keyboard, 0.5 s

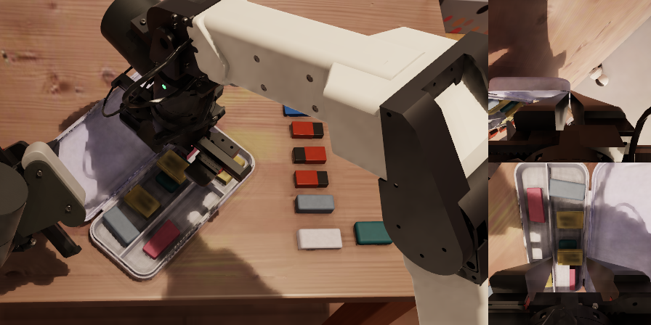R 19 658 341, 0 100 1, -78 0 63, 49. L -114 623 327, 23 46 86, -60 -63 49, 2. Camera 696, 13 88 46, 99 -15 0

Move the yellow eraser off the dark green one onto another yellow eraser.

R> f5 x21 L> x2
